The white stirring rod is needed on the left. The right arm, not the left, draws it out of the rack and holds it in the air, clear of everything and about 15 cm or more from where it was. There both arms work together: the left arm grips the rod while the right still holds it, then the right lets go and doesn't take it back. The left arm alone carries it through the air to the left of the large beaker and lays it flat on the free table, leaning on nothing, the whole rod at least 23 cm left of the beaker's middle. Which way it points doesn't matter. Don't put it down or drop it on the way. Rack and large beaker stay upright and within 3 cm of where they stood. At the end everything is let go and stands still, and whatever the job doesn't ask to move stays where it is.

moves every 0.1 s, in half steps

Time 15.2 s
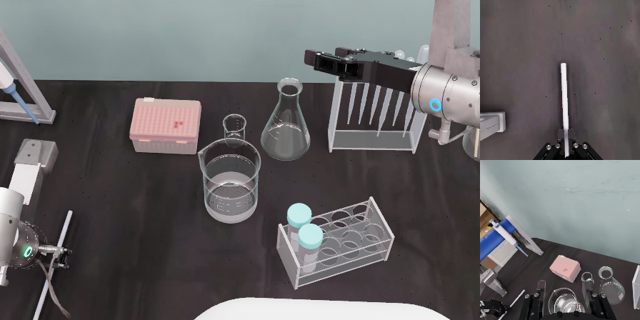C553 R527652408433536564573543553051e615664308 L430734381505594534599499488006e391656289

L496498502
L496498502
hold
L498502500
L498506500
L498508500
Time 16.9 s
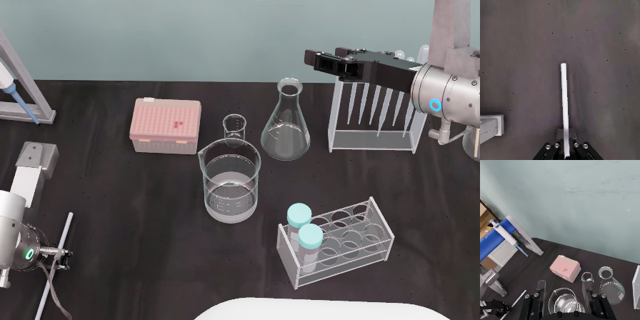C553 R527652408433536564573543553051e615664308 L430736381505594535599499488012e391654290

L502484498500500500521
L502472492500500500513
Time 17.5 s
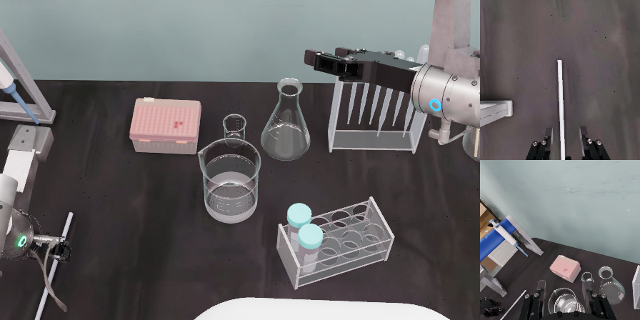C553 R527652408433536564573543553051e615664308 L432723378505594533599499489040e389649288

L506444496502500500512e492470498
L504456500502500500508e492474498
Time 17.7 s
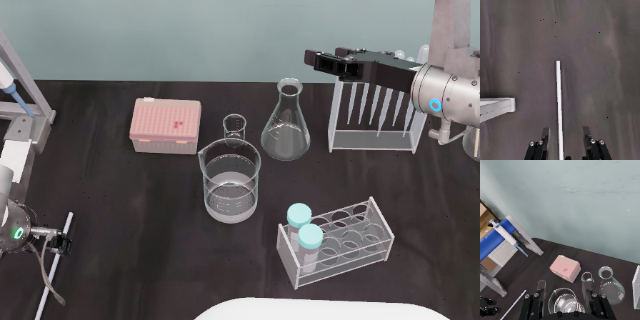C553 R527652408433536564573543553051e615664308 L432718377505594534599499489047e388647288

L502478500502502502505
L502492502
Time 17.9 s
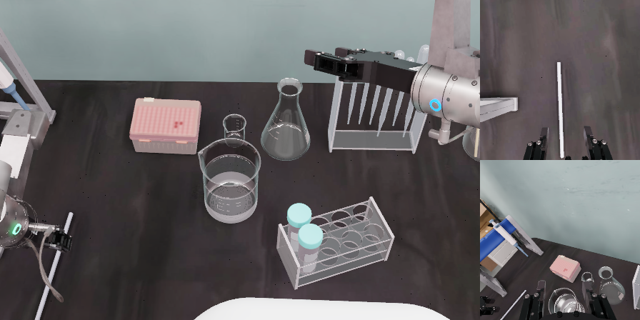C553 R527652408433536564573543553051e615664308 L432716377505594535599499488050e387645288

hold
hold
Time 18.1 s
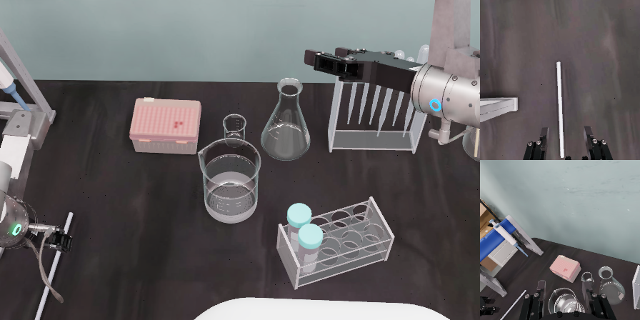C553 R527652408433536564573543553051e615664308 L432716377505594535599499488050e387645288

hold
hold
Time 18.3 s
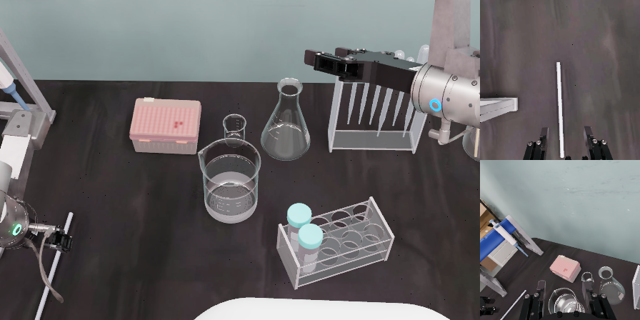C553 R527652408433536564573543553051e615664308 L432716377505594535599499488050e387645288

hold
hold
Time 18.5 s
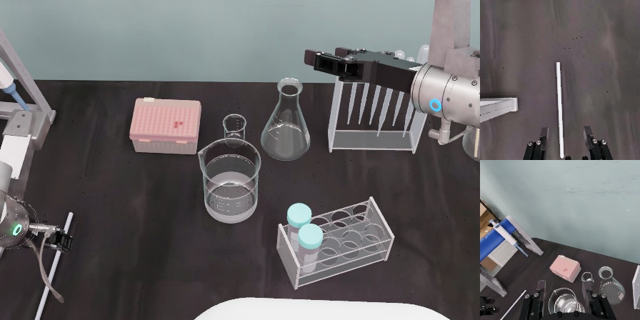C553 R527652408433536564573543553051e615664308 L433716377505594535599499488050e387645288

hold
hold
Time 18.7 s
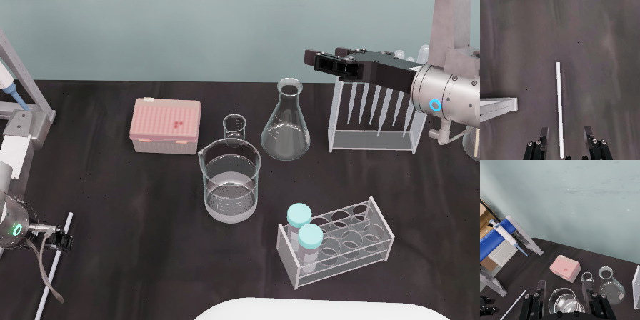C553 R527652408433536564573543553051e615664308 L433716377505594535599499488050e387645288

hold
hold
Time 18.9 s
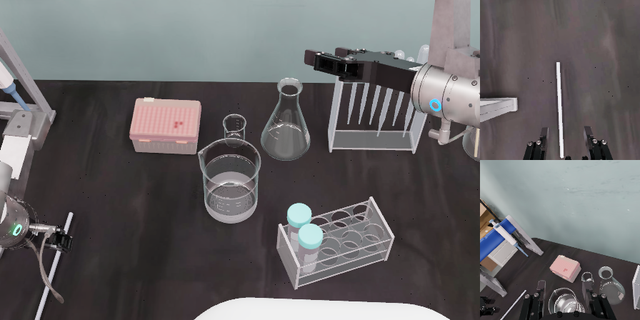C553 R527652408433536564573543553051e615664308 L433716377505594535599499488050e387645288

hold
hold
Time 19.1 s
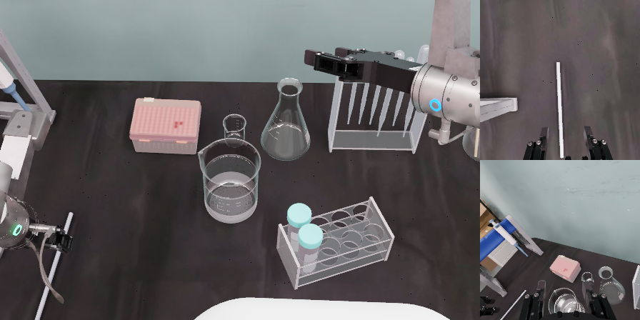C553 R527652408433536564573543553051e615664308 L433716377505594535599499488050e387645288

done
